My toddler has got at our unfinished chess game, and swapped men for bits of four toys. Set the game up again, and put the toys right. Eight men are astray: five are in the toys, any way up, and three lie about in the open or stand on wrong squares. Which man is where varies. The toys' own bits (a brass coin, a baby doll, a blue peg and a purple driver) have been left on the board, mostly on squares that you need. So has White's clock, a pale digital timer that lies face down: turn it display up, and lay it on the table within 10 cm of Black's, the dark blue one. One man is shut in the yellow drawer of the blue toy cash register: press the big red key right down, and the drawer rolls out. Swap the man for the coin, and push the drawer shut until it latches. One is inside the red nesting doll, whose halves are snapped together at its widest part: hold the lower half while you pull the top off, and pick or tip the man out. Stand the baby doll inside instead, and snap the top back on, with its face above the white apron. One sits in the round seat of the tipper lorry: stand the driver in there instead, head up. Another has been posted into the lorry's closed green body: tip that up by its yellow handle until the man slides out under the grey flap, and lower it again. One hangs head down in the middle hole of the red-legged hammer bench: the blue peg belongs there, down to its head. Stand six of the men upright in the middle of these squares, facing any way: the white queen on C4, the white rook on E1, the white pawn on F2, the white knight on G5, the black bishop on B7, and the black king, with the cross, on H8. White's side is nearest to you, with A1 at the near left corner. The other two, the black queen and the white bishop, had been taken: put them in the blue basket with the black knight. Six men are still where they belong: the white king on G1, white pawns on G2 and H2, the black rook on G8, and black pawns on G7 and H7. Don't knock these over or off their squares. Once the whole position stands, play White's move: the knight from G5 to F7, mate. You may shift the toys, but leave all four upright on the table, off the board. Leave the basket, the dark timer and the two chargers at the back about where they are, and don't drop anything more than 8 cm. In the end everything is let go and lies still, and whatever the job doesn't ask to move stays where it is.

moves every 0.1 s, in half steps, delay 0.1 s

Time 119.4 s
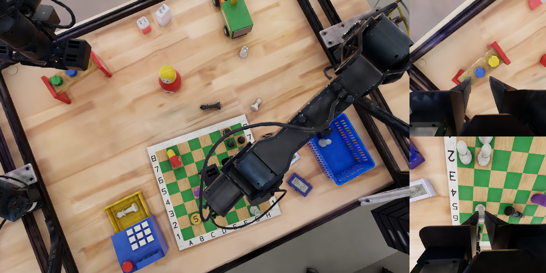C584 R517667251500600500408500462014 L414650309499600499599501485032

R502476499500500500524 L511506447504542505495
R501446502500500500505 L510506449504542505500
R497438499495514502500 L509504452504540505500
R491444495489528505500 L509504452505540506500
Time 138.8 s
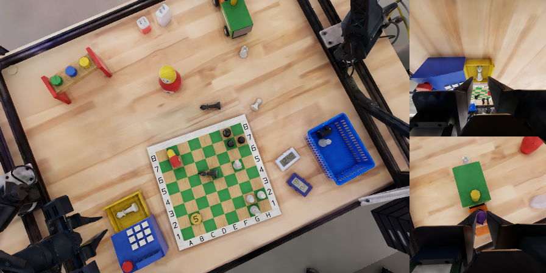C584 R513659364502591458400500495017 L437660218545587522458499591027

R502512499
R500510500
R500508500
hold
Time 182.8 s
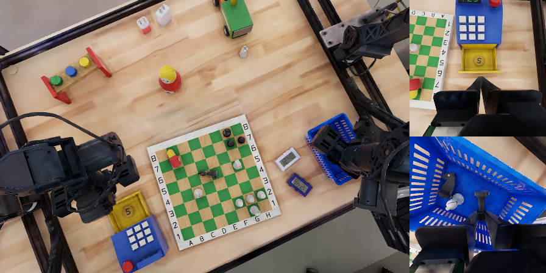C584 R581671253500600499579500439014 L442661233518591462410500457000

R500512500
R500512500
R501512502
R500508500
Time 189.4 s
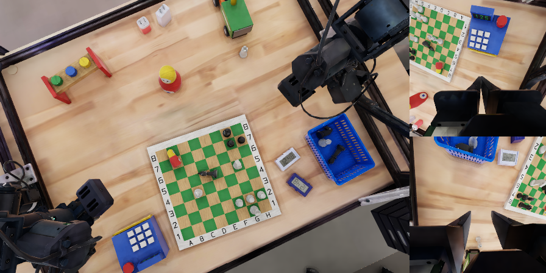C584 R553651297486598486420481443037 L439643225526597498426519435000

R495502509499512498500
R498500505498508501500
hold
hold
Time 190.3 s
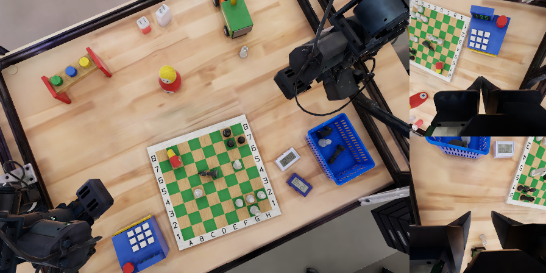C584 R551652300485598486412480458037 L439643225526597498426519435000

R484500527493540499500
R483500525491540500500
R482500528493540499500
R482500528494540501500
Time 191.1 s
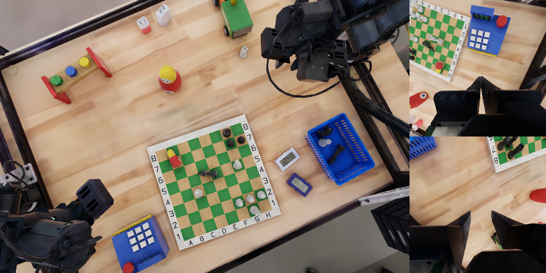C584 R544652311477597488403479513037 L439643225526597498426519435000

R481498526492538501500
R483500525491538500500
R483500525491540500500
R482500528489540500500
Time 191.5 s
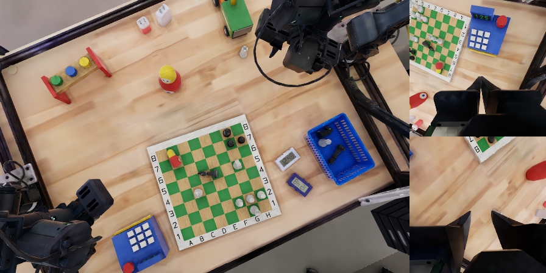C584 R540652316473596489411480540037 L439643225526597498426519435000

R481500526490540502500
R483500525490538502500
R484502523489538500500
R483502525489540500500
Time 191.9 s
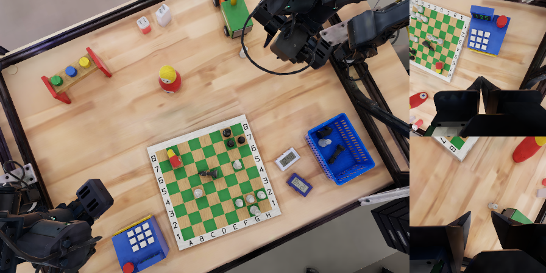C584 R537652321469595491426482564037 L439643225526597498426519435000

R482504523488538503500
R482504523488540503500
R484506523487540501500
R483506521486538502500
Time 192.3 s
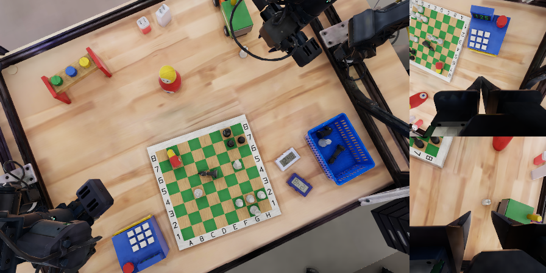C584 R534653326465594493446486583037 L439643225526597498426519435000

R486506517488534503500
R490504511492522501500
R492506506492520501500
R490506507493520503500
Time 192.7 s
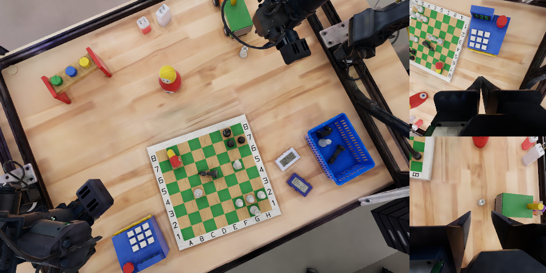C584 R531654329463593494463491592037 L439643225526597498426519435000

R492508506492520501500
R494506505492516501500
R495508502490518502500
R496510500488522503500
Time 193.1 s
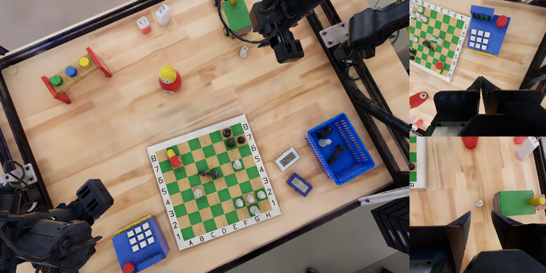C584 R530655329460592494476496597037 L439643225526597498426519435000

R496508502488524503500
R498504501494514501500
hold
hold
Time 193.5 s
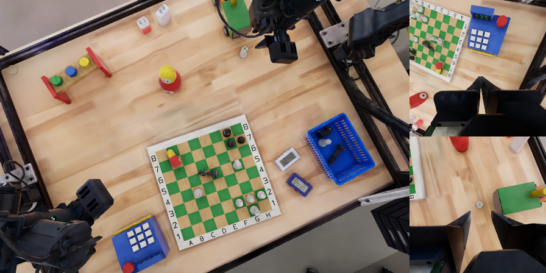C584 R530656329459591494487501599037 L439643225526597498426519435000

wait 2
R488522499
R479538498
R479542498
R487528499
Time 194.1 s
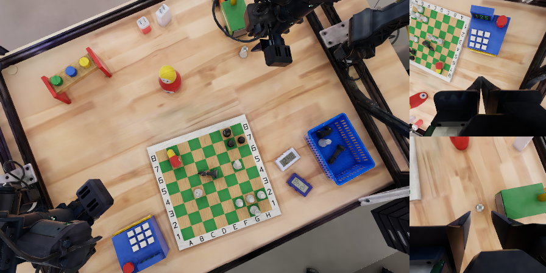C584 R527662329459591494486500599037 L439643225526597498426519435000

R488524499
R490522498
R490520498
R495518498
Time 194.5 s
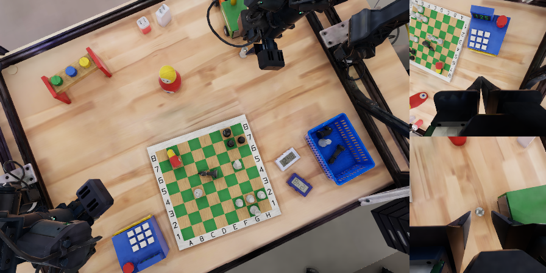C584 R525666329459591494486500599037 L439643225526597498426519435000

R496512500
R497512499
R496510500
R496510500
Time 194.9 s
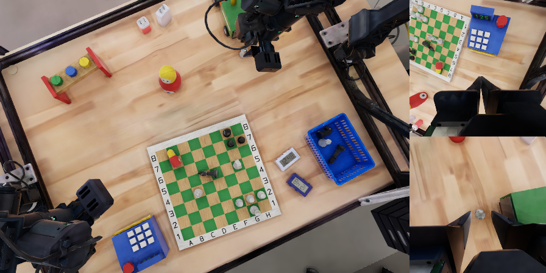C584 R524669329459591494486500599037 L439643225526597498426519435000

R496510500
R497508499
R499504498
hold
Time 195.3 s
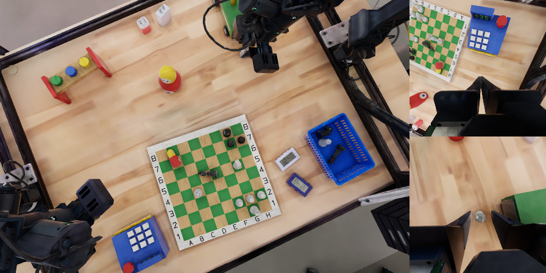C584 R523670329459591494486500599037 L439643225526597498426519435000

hold
hold
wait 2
R500500500498500501469
R500500500501500502469
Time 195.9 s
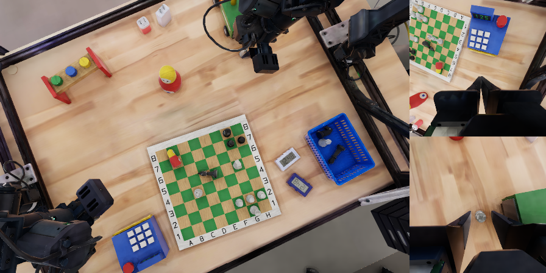C584 R523670329459591494486501599025 L439643225526597498426519435000

R500500500500500500481
R500500500500500500491
R500500500500500500491
R500500500500500500491
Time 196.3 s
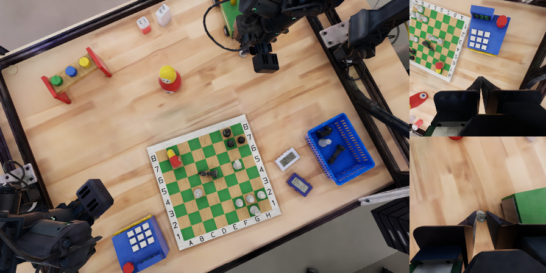C584 R523670329459591494486500599016 L439643225526597498426519435000

R500488500
R500476500
R500462500
R500456500
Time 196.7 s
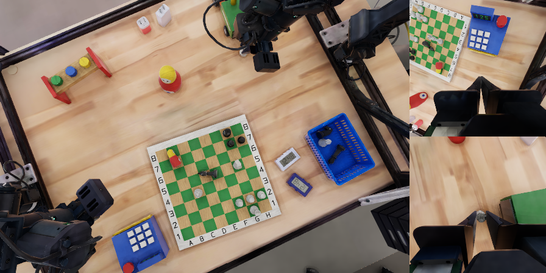C584 R523666329459591494486500599016 L439643225526597498426519435000

R500472500
R500492500
hold
hold
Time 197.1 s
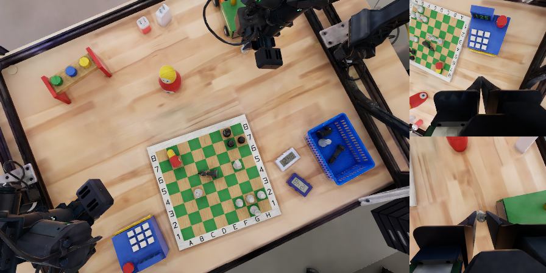C584 R523663329459591494486500599016 L439643225526597498426519435000

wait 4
R501476493
R501450487
R496446462500494500490
R496460443499490498490
R495468436499486498490
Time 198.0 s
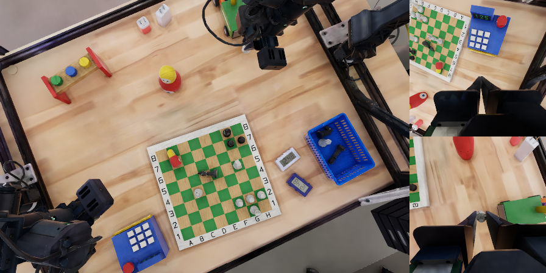C584 R523654322460591492483501598016 L439643225526597498426519435000

R493474435500486500490
R493482431500484500490
R495488426501484497490
R496492458499492498490
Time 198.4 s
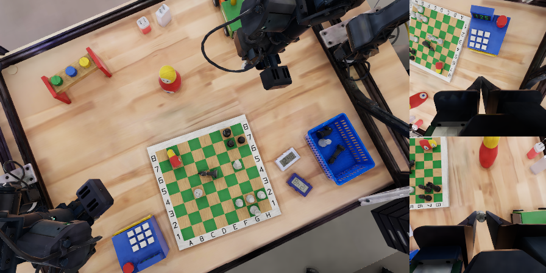C584 R521650308462592488472501596016 L439643225526597498426519435000

R496492458500492500490
R494494443500490500490
R494490424500486500490
R495496456502492499490
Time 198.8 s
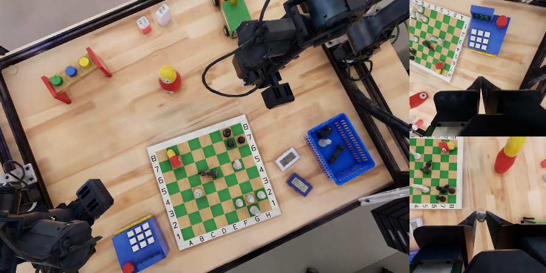C584 R520649297464592485465501594016 L439643225526597498426519435000

R495494456501494502490
R493496442500492500490
R494494424500490500490
R491494427500492500490
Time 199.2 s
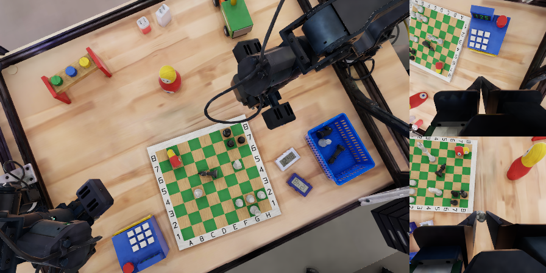C584 R519649286464592484460501592016 L439643225526597498426519435000

R493496426500492500490
R493496426
R495498426500496500490
R493498426500496500490
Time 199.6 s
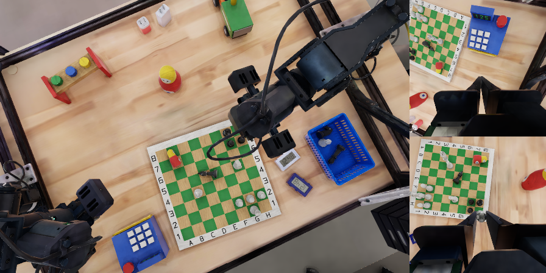C584 R518648271465592483456500590016 L439643225526597498426519435000

R491498427
R493498426498498501490
R493500426
R494502428
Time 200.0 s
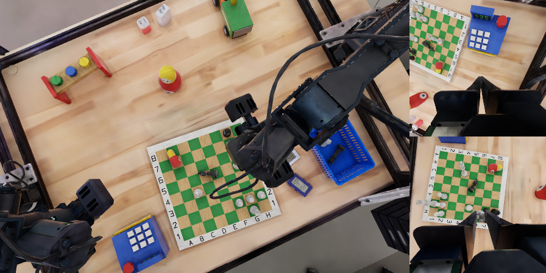C584 R516649257465592482454500589016 L439643225526597498426519435000

R493500426
R493502426
R491504427499502503490
R493506426
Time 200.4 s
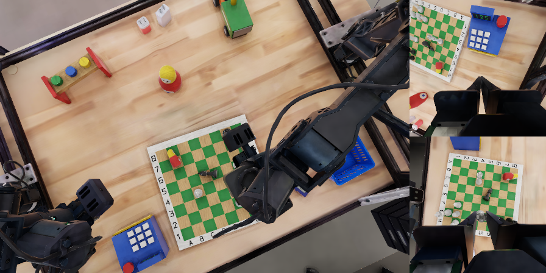C584 R515650242465592482454500589016 L439643225526597498426519435000

R493506426498504501490
R494510428
R494518433498504501490
R493526435499506503490
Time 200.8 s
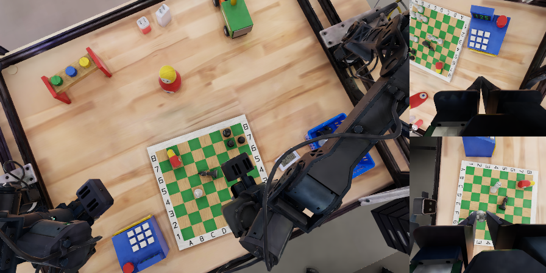C584 R513653228464592482456500590016 L439643225526597498426519435000

R493526442499506503490
R495516460
R496522482498502501490
R497528493
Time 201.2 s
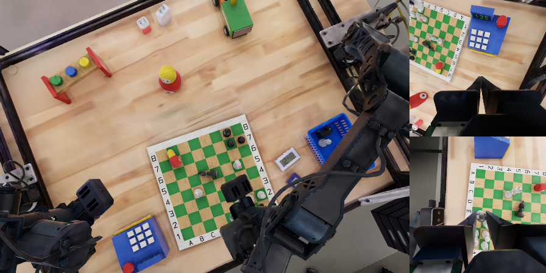C584 R513658220462591483459500591016 L439643225526597498426519435000

R499530494500502500490
R498524495
R498518496498502501490
R498516496
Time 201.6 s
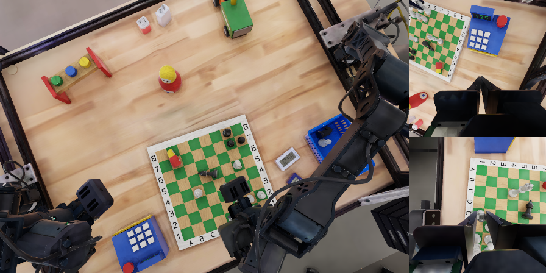C584 R512663219462591483460500592016 L439643225526597498426519435000

R499512498
R499510498
R501510497500502500490
R499508498
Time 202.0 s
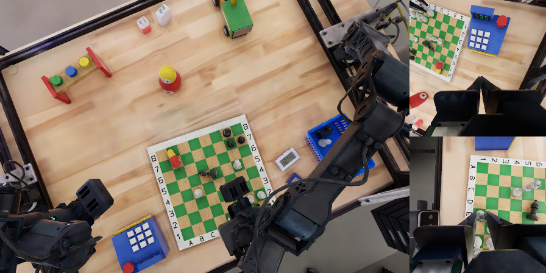C584 R512666218462591483461501592016 L439643225526597498426519435000

R499510498
R499506498
hold
hold
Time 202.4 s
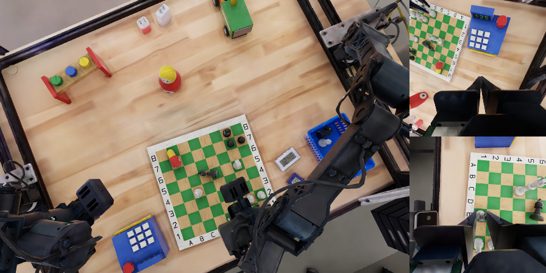C584 R512667218462591483461501592016 L439643225526597498426519435000

hold
hold
R498500501500500500514 L507504510496486502539
R498500501500500500511 L515506518490470502539
R500472500500500500508 L517506523486462504531
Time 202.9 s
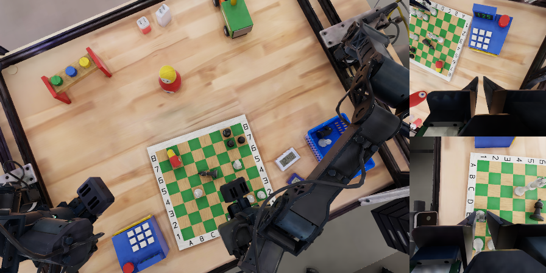C584 R512667218462591483461501592026 L441644227525597498432516428029

R503446503 L515508524485462507511
R510432513 L514508522487466506500
R519432522498500496500 L514506520490470502500
R521444523 L511504515492476501500
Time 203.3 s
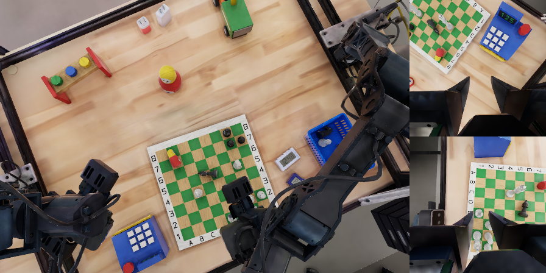C584 R514655220462591483461501592027 L444645232523597496452508413040

R530466537502498495500 L510504513492478501500
R541480547499496494500 L511504515491476504500
R548486557500496491500 L509506516491476504500
R531492534499498494500 L507504510495484502500
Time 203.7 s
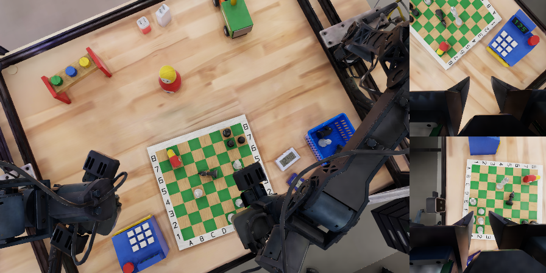C584 R521649229466593483460503592027 L446646234521598494466502406040

R528492533500498496500 L507504510494484501500
R537494547499498494500 L510504513492480501500
R546492558499496494500 L510504517490476502500
R531494534 L506502508495486502500
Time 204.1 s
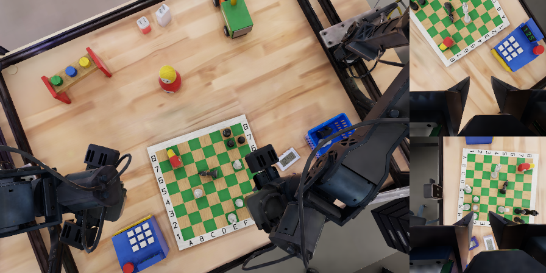C584 R528647237470594482459505591027 L447647237521597492479497402040

R531494534500498496500 L506502508495486502500
R540494545499498494500 L509504511493480503500
R548492557499498492500 L510506517490474502500
R532496536499498494500 L507502510494484501500
